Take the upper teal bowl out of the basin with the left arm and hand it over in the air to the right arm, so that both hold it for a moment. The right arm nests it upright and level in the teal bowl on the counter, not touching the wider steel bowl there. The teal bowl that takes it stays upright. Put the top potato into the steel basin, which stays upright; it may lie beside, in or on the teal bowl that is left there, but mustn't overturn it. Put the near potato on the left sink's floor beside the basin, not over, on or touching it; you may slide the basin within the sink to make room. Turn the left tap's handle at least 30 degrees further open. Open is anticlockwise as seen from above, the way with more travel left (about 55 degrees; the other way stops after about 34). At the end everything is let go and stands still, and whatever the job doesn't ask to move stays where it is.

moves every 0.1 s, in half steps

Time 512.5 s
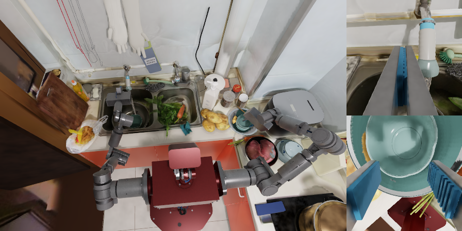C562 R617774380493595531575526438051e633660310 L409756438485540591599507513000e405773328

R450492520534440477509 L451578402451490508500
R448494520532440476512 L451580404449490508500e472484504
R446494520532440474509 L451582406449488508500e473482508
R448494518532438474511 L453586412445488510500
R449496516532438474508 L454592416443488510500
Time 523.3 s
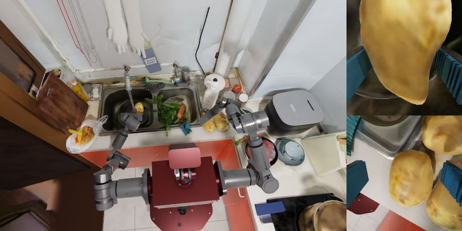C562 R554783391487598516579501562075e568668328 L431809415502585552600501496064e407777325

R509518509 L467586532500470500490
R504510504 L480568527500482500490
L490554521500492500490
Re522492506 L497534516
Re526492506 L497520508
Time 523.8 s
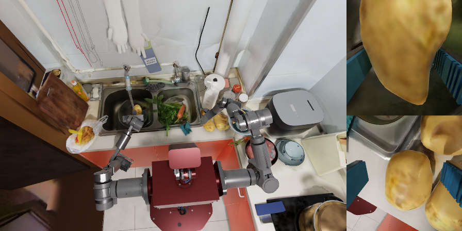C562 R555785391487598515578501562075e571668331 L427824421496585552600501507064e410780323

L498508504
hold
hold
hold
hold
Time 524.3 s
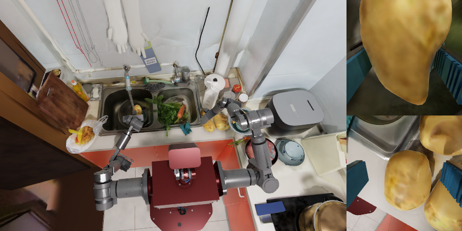C562 R555785392487598515578501562075e572668331 L427825421496585552600501508064e410780323

hold
hold
hold
hold
R502512502500502500500 L502512500
R502524506 L504522498
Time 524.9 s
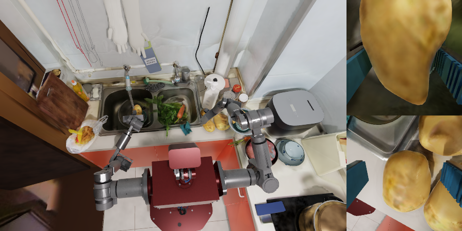C562 R555787392487598516579500561075e573669333 L427826421495585552600501508064e410780323

R501540508502504500500 L504536496
R499552510502506500500 L506544496
R497550508 L506538498
R498544506e514524531 L502528498
R498532506e516518525 L500518500
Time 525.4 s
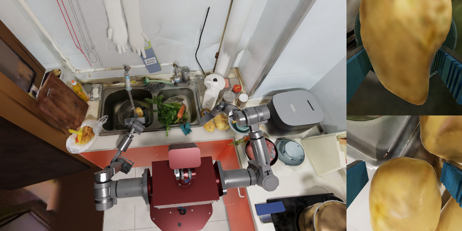C562 R555798394488598517581500559075e574674339 L428835421495585552600501508064e411782321

R498524504 L500514500
R498512502500500500480 L500506500500500500514
R500504500500500500480 L500502500500500500511
R500500500500500500487 L500500500500500500505
R498500500500500500487
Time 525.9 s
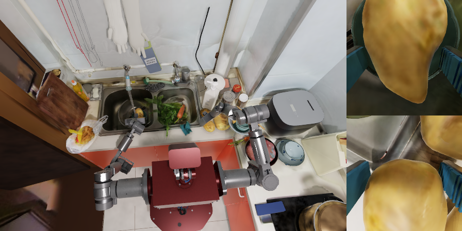C562 R555800395488598517581500559069e574676341 L428836421495585552600500508074e411782320

R500500500500500500487
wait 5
R500492500 L500492498
R498484500 L498484496
R498468500 L498464494502500502500
R498456500498504500490 L499448490502502502500
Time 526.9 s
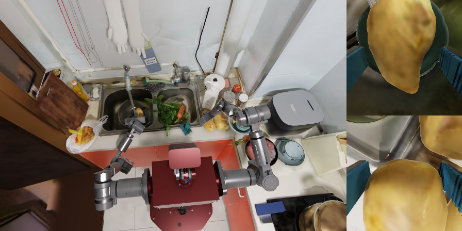C562 R554796394487598516581501558069e574674339 L429830420496585553600500508074e411782321

R488450497496516500490 L507428485502514506500
R480452494494524500490 L515414481501524510500
R469462492490536501490e475498482 L528404478505536514500
R461474491486548503490e475508492 L538402475507548519500
R453486486482556503490 L546400471506556523500
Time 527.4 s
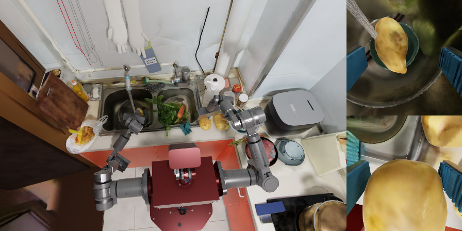C562 R547786393491599510596506526069e567673334 L436806414503582557596513476074e406777325

R449494484482562503490 L552398470508562525500
R445496484482564503490 L559404468508564527500
R447496484480564502490e487528515 L561408467508564527500
R447496484480564502490e498524522 L565418461508562525500
R449496484482564503490 L569428457508562525500
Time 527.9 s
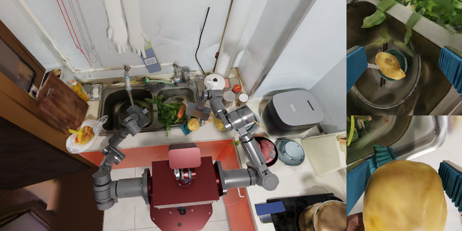C562 R533784389491600498593508463069e560681336 L452782405518580557561537429074e402765334

R447496484482564503490 L578442450508564527500e499444536
R445496484480564504490 L584450446508564527500e509446535
R445496484480564504490e504524522 L587456444508564527500
R445496484482564503490e506520521 L586456446508564525500
R447496486482564503490 L585460444508562525500
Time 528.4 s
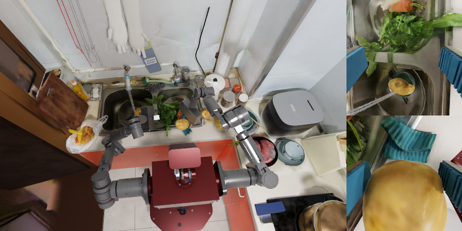C562 R518783385484598488554498416068e559687340 L474770390530582549501551414074e406752343

R447496486480564502490 L582460446508560525500e560460525
R447496486482562505490 L570466455506552521500e565472519
R449496486484562505490 L559472460505542514500
R457496489486552503490 L540482473503528510500
R465496491488540503490e506500506 L525488484502516506500
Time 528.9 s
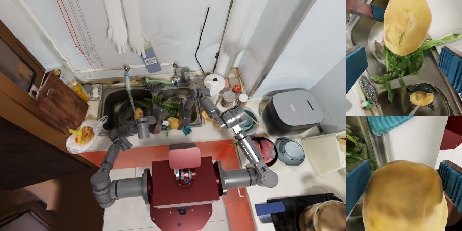C562 R506782382473595484502484401068e557690341 L489763380535585541461552424074e418744348

R476496494492528501490e509498509 L510494495502508504500e526506498
R486498497494518502490 Le522516496
R494500498498508500490
hold
hold
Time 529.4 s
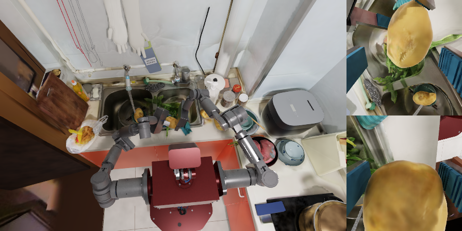C562 R504782381471595484490481402068e558689341 L490762380534585541459552426074e421745347

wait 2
L504514502498500498500
L506526506
L509540513496498496500
L513548517496498496500
L515544517
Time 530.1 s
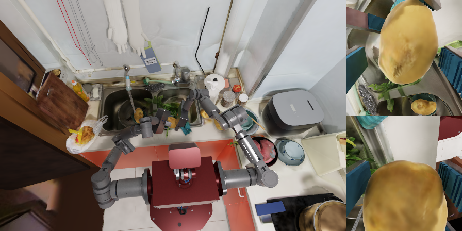C562 R504782381471595484490481402068e558689341 L493771382537585539460552424074e421751345

L513536515
L509526513e511526489
L507520509e513524489
L506510502500500498474
L502502500500500498474
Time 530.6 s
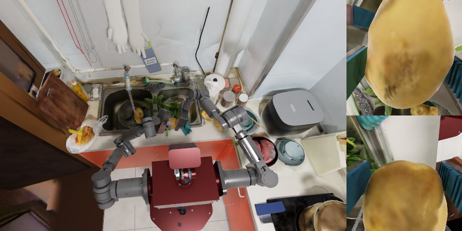C562 R504782381471595484490481402068e558689341 L494777385536585539461552424067e422755343

L500500500500500500482
L500500500500500500482
L500500500500500500482
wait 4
R500500500500500500514
R500500500500500500507
hold
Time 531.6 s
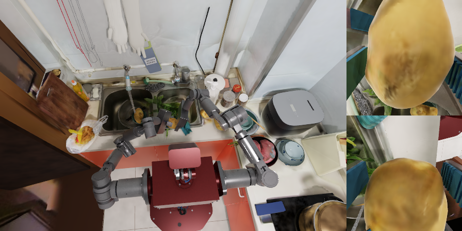C562 R503782381471594484490481402074e558689341 L494777385536585538461551424067e421755343

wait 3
L498500502
L494500502
R506494500 L472500500500496500490
R510488499 L452500498500492498490
R518480497e526476504 L423504504498476496490
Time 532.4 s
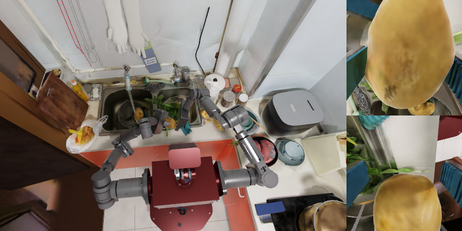C562 R505780381471595485491481402074e559687341 L487776385536584541465552422067e418757342

R528472498e532468502 L405506509496462496490e467532481
R536464499 L396508516494448494490e478532478
R540462497 L396512520493436491490
R534466499 L396512522493432491490
R528470498 L396510522495430492490
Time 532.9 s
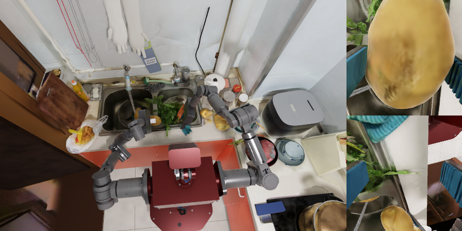C562 R513771380471595485491482402074e566679339 L460779389516585550515547413067e412764338

R520480498e526482502 L396510520495430492490
R512488499e526488506 L398512520495430492490
R506494500 L398512522495430492490
L396510520493432491490
L394516520493434491490
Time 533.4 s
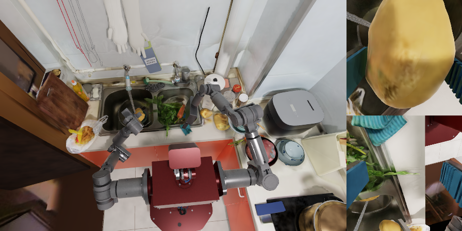C562 R516769380471595485491482402074e570676339 L433783395491588547568539439067e409766336

L396522522495434492490
L392532522495440492490
Re513500509 L390540522494444494490e461500491
Re515502511 L388548521496446494490e459498489
L386552523496450494490
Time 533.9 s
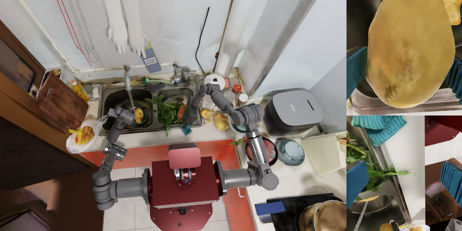C562 R516769380471595485491481402074e571676340 L404793401476591533593532482067e402766334

L394558522496454494490
L402560519496456494490
L425568512496468496490
L445578510498478498490
Re513502509 L467588506500490498490
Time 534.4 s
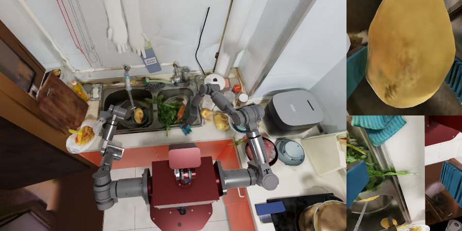C562 R516769380471595485491481402074e572676340 L384811406471593523596528510067e398767331

Re515502509 L482594499
L490590497
L492584497
L496574500
L498566500
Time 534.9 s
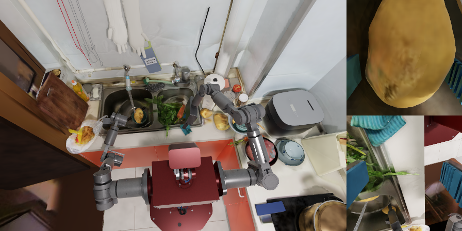C562 R516769380471595485491481402074e573676341 L381834405471593522596528511067e398774325

L500554500
L500544500
L498530500
Re513502509 L500522500
Re513504509 L500514500
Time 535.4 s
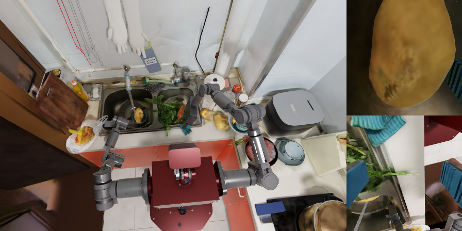C562 R516769380471595485491481402074e574676342 L381843405471593522596528510067e399775324

L500508500
hold
hold
hold
hold
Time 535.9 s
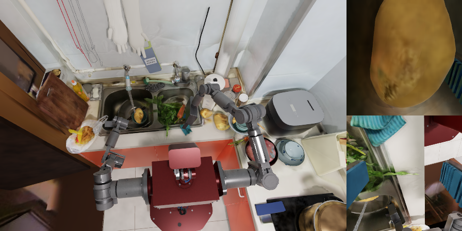C562 R516769380471595485491481402074e575676343 L381844405471593522595528511067e399775324

hold
L500500500500500500514
L500500500500500500508
hold
hold
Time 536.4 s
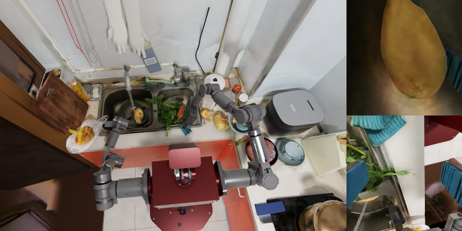C562 R516769380471595485491481402074e575676343 L381844405470593522595528511075e399775324

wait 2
L500498500
hold
L500482500
L500466500
L502446500
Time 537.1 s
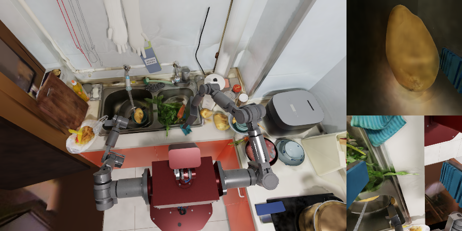C562 R516769380471595485491481402074e575676343 L382838405471593522596527511075e399775325

L502434500
L504420500
L506412498
L508400499
L510394499
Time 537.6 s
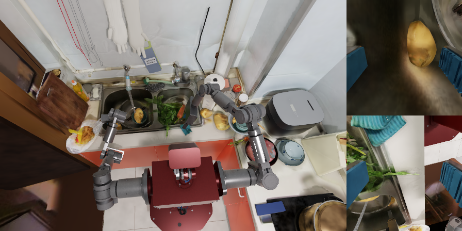C562 R516769380471595485491481402074e575676343 L383816405471593522596527511075e398769329

L510394499
L510398499
L506426498
L504452500
L502478498
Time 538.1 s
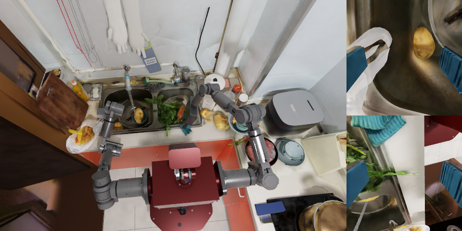C562 R516769380471595485491481402074e575676343 L384796405470593522595528511075e398761335

L502494500
hold
hold
hold
hold
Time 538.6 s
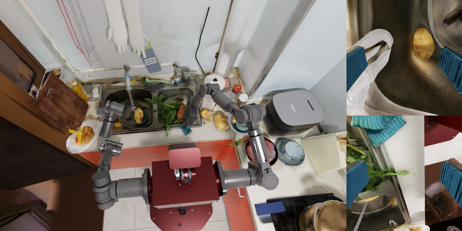C562 R516769380471595485491481402074e575676343 L384795405470593523595528511075e398760336

hold
hold
hold
hold
hold
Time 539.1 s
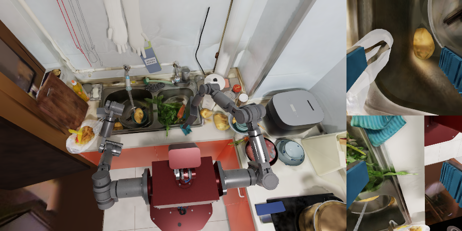C562 R516769380471595485491481402074e575676343 L384795405470593523595528511075e398760336

hold
hold
hold
hold
